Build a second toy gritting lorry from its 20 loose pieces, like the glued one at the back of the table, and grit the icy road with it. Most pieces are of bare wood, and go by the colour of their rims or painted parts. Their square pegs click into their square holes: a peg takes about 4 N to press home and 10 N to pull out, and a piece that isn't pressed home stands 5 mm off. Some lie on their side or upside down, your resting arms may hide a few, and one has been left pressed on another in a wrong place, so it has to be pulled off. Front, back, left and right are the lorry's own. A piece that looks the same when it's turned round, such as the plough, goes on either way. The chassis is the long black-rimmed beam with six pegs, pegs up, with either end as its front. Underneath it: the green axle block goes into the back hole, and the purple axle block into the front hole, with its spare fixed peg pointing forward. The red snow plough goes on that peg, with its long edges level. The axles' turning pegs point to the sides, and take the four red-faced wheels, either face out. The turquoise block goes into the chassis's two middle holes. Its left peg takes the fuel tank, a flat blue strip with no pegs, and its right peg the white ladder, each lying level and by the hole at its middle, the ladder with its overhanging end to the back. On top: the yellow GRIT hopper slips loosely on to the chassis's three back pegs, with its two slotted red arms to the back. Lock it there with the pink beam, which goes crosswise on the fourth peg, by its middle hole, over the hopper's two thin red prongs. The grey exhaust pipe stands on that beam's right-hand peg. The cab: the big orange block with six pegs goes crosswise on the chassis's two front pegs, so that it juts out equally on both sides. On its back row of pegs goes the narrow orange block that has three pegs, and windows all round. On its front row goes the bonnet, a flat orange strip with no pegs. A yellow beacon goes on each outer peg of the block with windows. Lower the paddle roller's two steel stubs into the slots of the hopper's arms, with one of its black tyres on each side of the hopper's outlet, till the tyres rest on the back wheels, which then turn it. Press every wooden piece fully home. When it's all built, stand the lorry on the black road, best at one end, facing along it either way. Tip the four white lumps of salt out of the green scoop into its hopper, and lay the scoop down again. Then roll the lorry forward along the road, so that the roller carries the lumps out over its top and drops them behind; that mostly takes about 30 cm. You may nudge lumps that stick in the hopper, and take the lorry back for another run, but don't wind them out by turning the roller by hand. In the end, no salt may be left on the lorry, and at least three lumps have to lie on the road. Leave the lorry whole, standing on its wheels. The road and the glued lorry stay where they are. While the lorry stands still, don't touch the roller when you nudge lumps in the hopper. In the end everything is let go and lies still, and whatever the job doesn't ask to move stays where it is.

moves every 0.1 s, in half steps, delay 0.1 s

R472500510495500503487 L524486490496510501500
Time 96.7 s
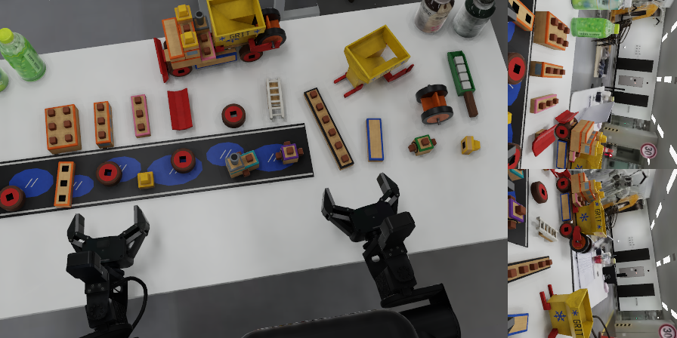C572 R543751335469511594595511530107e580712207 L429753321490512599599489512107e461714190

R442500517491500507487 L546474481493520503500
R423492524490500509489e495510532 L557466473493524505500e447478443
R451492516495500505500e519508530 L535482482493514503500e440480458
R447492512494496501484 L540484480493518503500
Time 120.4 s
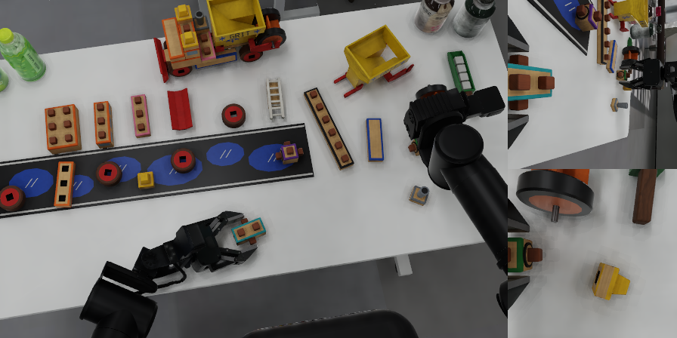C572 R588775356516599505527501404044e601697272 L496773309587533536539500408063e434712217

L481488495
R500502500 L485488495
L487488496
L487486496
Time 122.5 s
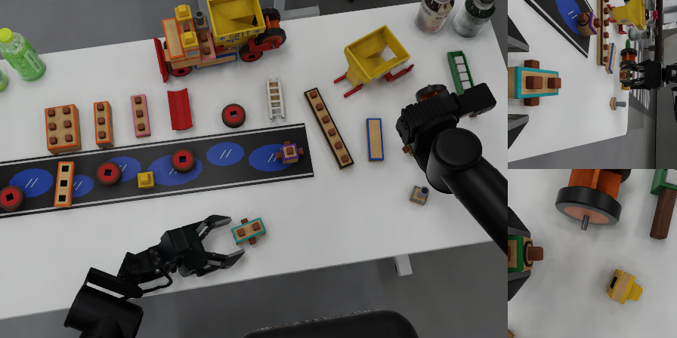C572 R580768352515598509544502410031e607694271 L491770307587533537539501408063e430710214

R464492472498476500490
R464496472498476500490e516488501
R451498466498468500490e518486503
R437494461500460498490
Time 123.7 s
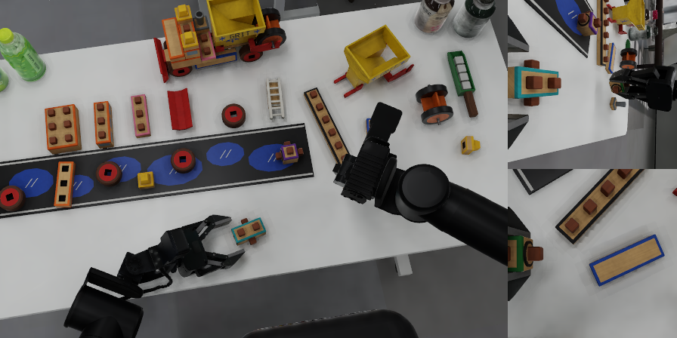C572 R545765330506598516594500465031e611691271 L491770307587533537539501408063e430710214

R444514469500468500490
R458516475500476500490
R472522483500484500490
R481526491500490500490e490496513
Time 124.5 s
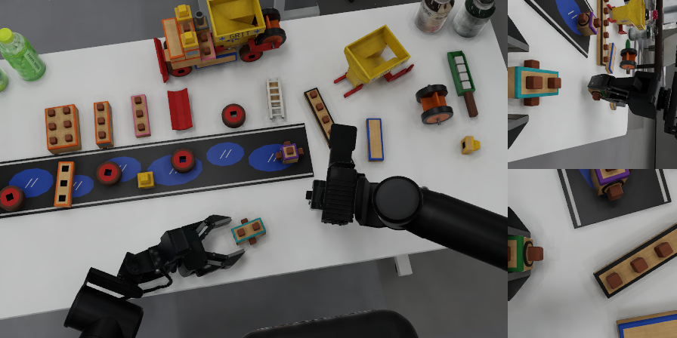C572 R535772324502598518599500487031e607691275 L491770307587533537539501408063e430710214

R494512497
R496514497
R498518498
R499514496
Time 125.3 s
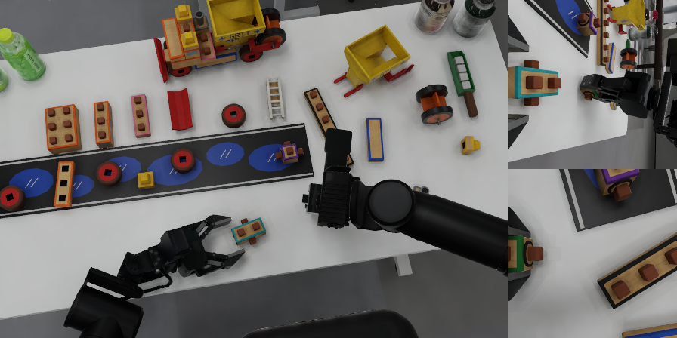C572 R534775323502598517599500487031e605692275 L491770307587533537539501408063e430710214

hold
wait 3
R500500498500498500514
R500500500500498500511
R500494500500500500509
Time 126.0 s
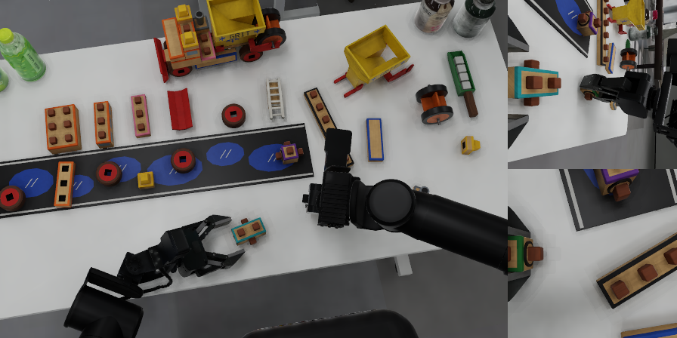C572 R534775323502598518599500488039e605691276 L491770307587533537539501408063e430710214

R498490498
R499464494
R497440491
R510426512512498502500
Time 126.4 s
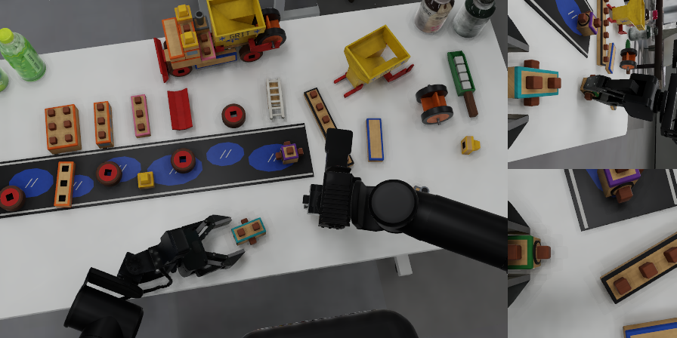C572 R534769321503599517599499487040e608690275 L491770307587533537539501408063e430710214

R524422528520496501500
R542454543527496498500
R546486554533494499500e538474492
R550508551533494497500e534480487
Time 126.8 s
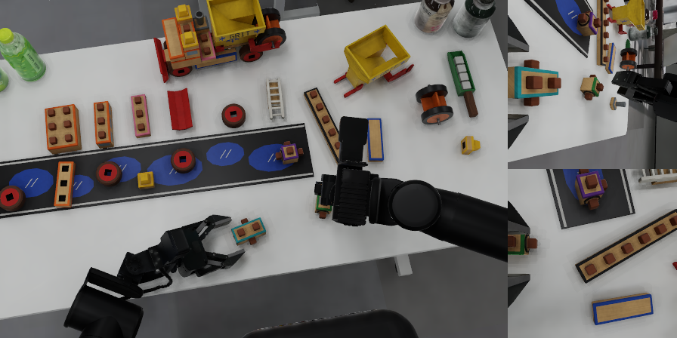C572 R541760330501594535600502491040e615685274 L491770307587533537539501408063e430710214

R551514547531494495500
R530510525518498499500
R535516524516498499500
R542516541527494498500
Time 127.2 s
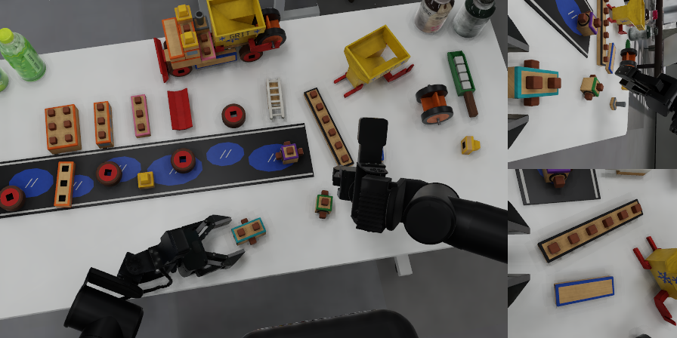C572 R548761339501585552600503495040e620683271 L491770307587533537539501408063e430710214

R537516524517498497500
R532516517515498496500
R528510529521496497500
R536516526519498497500
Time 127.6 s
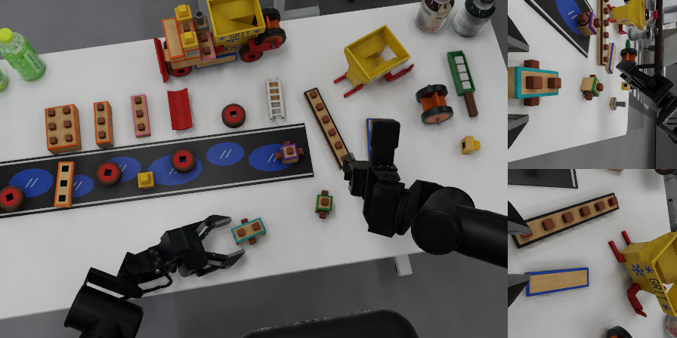C572 R554763345501577564600502497040e621683269 L491770307587533537539501408063e430710214

R520512511508498499500
R519512509506498499505
R518508515510498500505
R520510511511500498500
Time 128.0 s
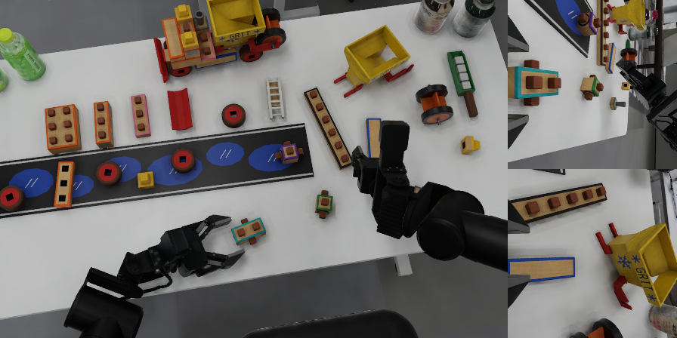C572 R559764350500570571600501499044e622684268 L491770307587533537539501408063e430710214

R515508509507500497500
R509508508504498499500
R507506507506498501500
R507506507506498501500
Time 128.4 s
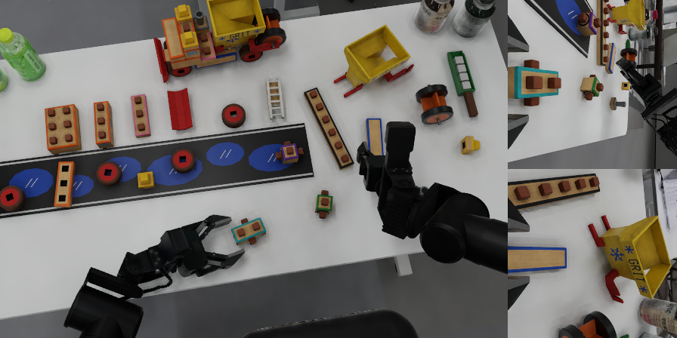C572 R561765352500567575600500499045e622684267 L491770307587533537539501408063e430710214

R509508506506498499500
R506506503
R500506498
R496502497
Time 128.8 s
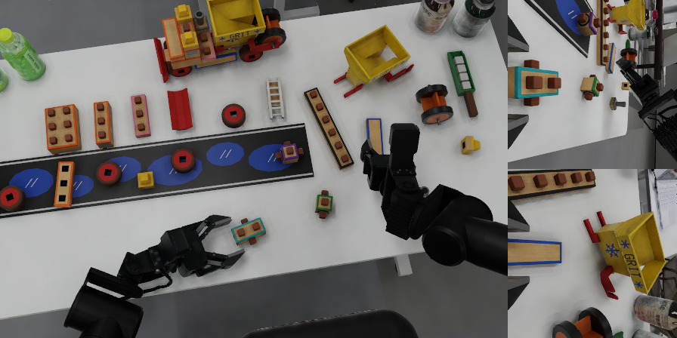C572 R563766354500564577600500500045e622685266 L491770307587533537539501408063e430710214

R496502497
R496502497
R496502497
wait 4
R500512514
R498522524
R500520526
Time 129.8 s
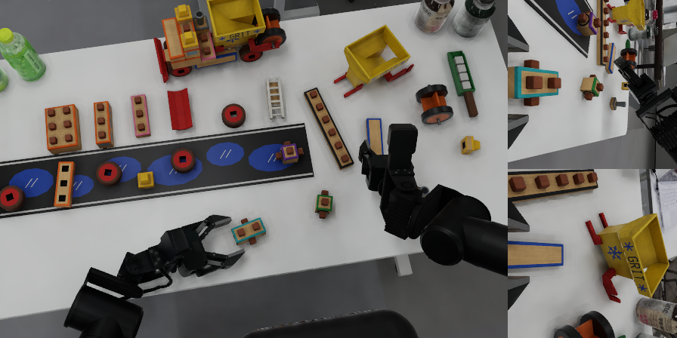C572 R563768355500564577600500500045e621686267 L491770307587533537539501408063e430710214

R500514522
R502506514
R502506512
R502506514
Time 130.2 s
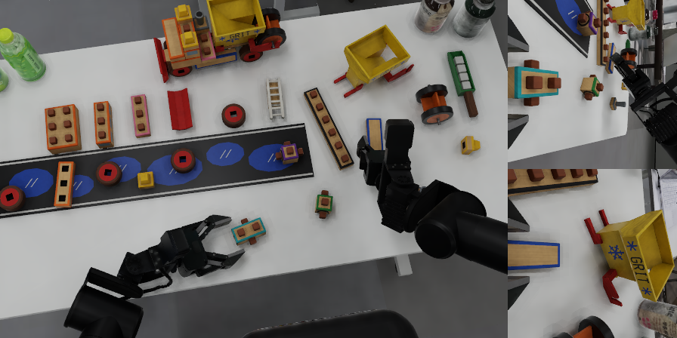C572 R562771358500564577600500500045e618687268 L491770307587533537539501408063e430710214

R502508514
R501506516
R500506514
R500502512
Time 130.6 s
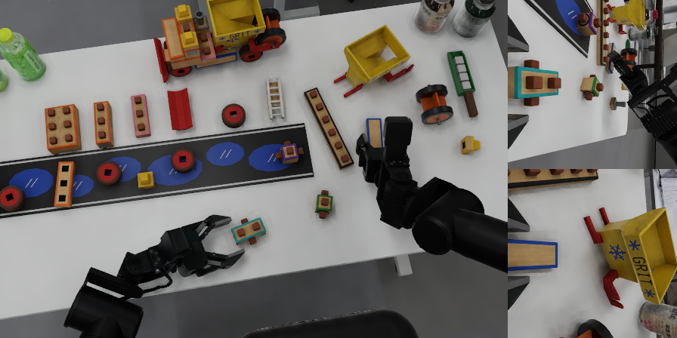C572 R563773360500564577600500500045e616689269 L491770307587533537539501408063e430710214

R500502510
R503500509500500500460
R501498504500500500460
R501496504500500500466
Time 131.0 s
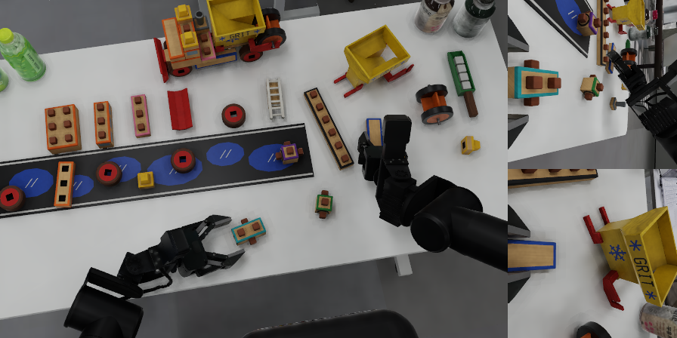C572 R562774361499564577600500501031e615689270 L491770307587533537539501408063e430710214

R501496504500502500470
R501496504500502500470
R502498502500500500470
hold
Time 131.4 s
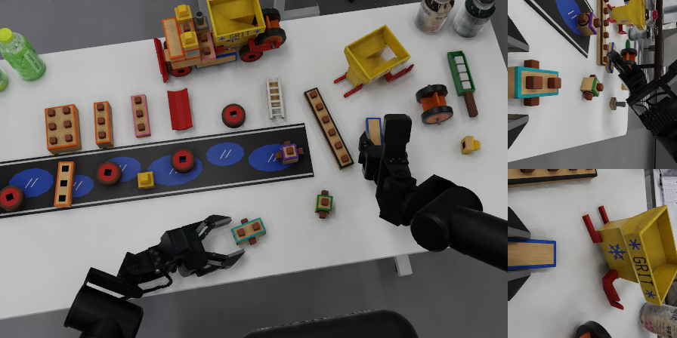C572 R562773361500564576600500500031e616688270 L491770307587533537539501408063e429710212

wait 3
R481478491500494500490 L486492500498494502500
R461458481500488500490 L472484499495488505500
R449446479500484500490 L464480498493486505500
R470468487500490500490 L480486497496492501500
R468474485502490500490 L480488497497492504500
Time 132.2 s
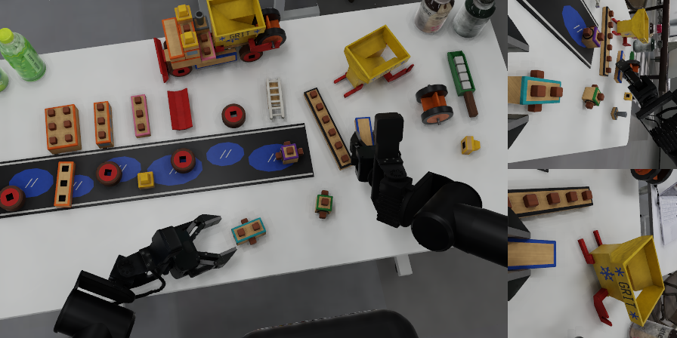C572 R555765358493564576600501508031e618685270 L485767307583536542546498411063e425708208

R454474474500486500490 L472484497495488503500
R438466470500482500490 L464478496495486505500
R464478484500488500490 L478488496495492503500
R462490482500488500490 L480486497496492501500
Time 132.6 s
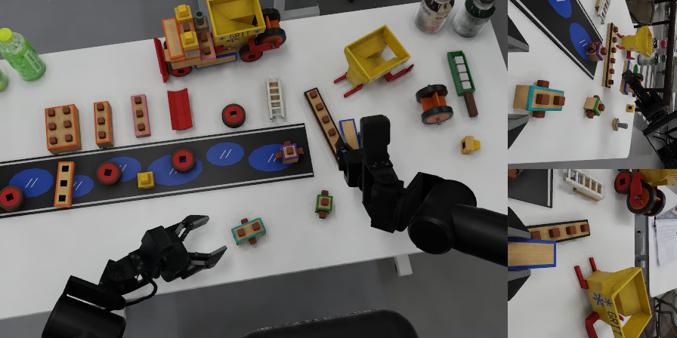C572 R546759354486564575598501518031e619684271 L480764306579540547553497415063e422705203

R448494473500484500490 L472484497495488503500
R429492464500478500490 L464478496495484505500
R453496476500486500490 L480488497497490504500
R455498478500486500490e490512498 L480488497497492504500
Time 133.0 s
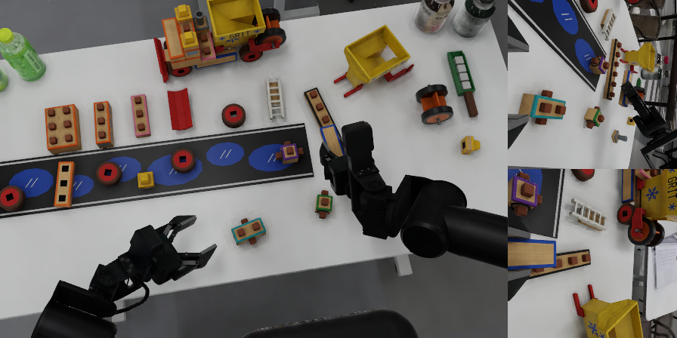C572 R536758349478564574596500528031e618684272 L475761306573543552560496420063e419703199

R442498472500482500490e484516499 L472484497495488503500
R427498464498480502490 L464478498493486505500
R453500476498488502490 L478488496495492503500
R455498478500486502490 L480486499498492502500
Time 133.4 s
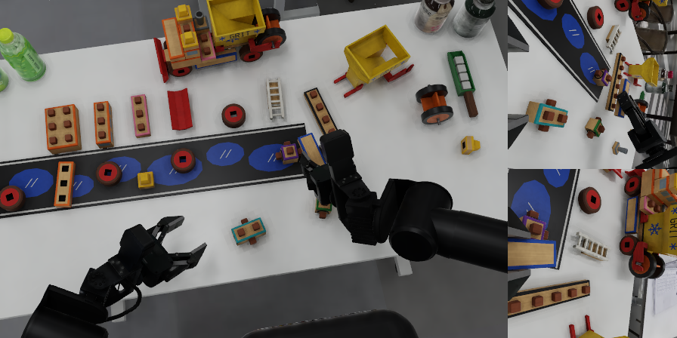C572 R527757345471564571593500538031e615686273 L470758306568547556565495425063e416700195

R442500472500482500490 L472484497495488503500
R427498464500478500490 L464478498495486505500
R451498476500486500490 L478486498497492504500
R455498476500488500490 L480488497497492504500
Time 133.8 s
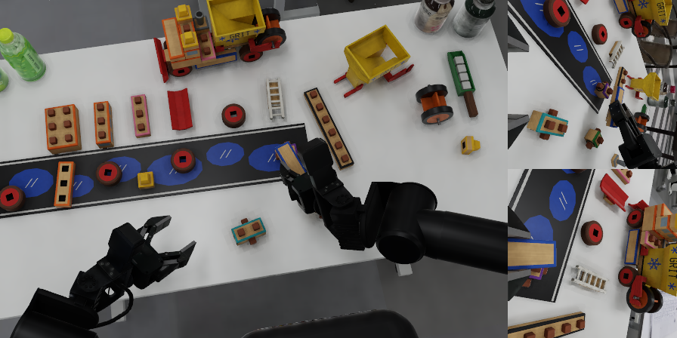C572 R515757340462564567587500549031e611687275 L464754305563550560571494430063e414697192

R442500470500482500490 L472484497493488503500
R427498464500478502490 L464478498493486505500
R457498479500488500490 L478486498497490504500
R457500479500488500490 L480486497497492504500
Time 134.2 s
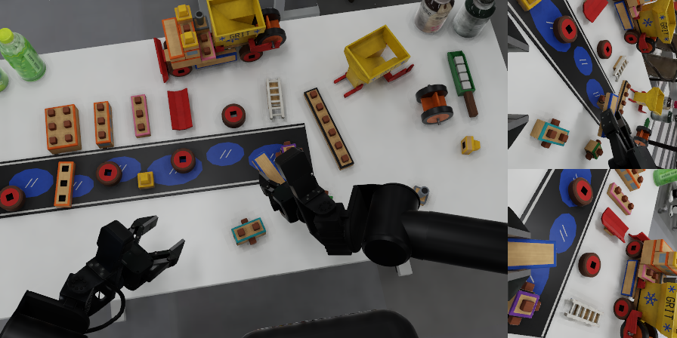C572 R504756335455564562581500558031e607689277 L459751305556554563577494436063e412695190

R444500473500482500490e473514504 L472484497495488503500
R429498464500478500490e465516506 L464478500495486505500
R459500479498488500490 L478488498497492504500
R457500479498488500490 L478486498497490504500
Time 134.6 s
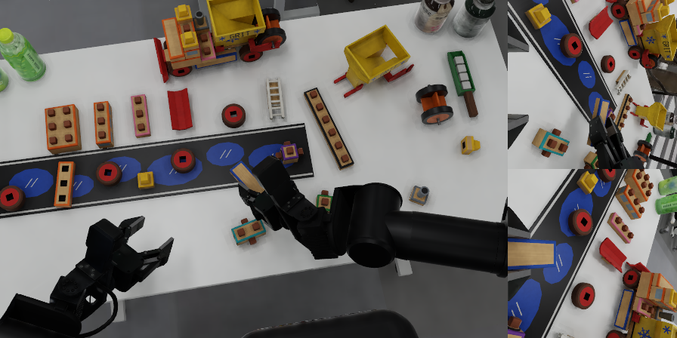C572 R494756330448564557574500567031e602691279 L454748305550557565582494443063e411693187

R443500474500482500490 L470482497495486503500
R427496464500478500490 L466476498495486503500
R459500479500488500490 L478486500497492504500
R457498479502488500490 L478486500497492504500
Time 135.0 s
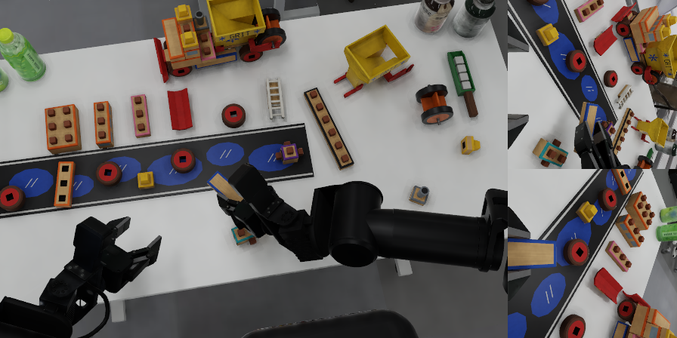C572 R483755325442564550566501575031e596691281 L448745304543560567586494450063e411692186

R444502473500482500490 L472484497495488503500
R427498462500478500490 L466478498495484505500
R459500481500488500490 L480486499497490504500
R459508479500488500490e470512499 L480484501498492502500
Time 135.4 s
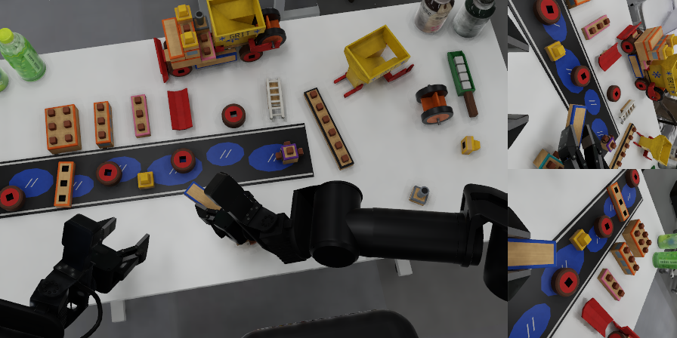C572 R473754320437564544557501582031e589692283 L443742304536564568590495457063e411691185

R448518473500484498490 L470482499493488503500
R431518462498480500490 L462476500495484505500
R438532468500480500490 L463474502497484506500
R444544473500482500490 L465476500495486503500
